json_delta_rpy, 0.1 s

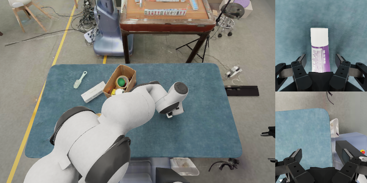R 285 -536 300, -4 2 -100, -100 2 4, 85. L 496 -179 21, -2 -1 -100, -36 93 0, 62. Camera 246 3 852, 40 4 -92, 9 -100 0

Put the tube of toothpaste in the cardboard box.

{"left": {"position": {"x": 0.4, "y": -0.3, "z": 0.4}, "rotation": {"roll": 0.0, "pitch": -0.2, "yaw": 0.0}, "grip": 0.25}}
